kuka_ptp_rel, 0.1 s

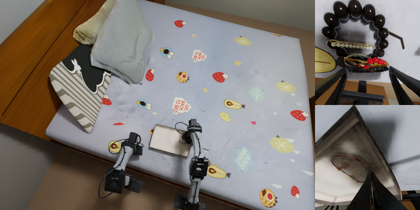R joints 14 134 115 -78 -8 41, 408 -98 51, -14 11 -98, -45 -89 -4, 4. L joints 8 81 45 -52 0 -9, 216 259 46, 3 0 -100, 29 -96 1, 91. Camera 42 16 1375, 41 13 -90, 31 -95 0

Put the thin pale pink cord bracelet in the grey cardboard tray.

R: PTP_REL {A1 -0.03, A2 -0.06, A3 -0.01, A4 -0.06, A5 0.00, A6 0.01}
R: GRIP(0.8)
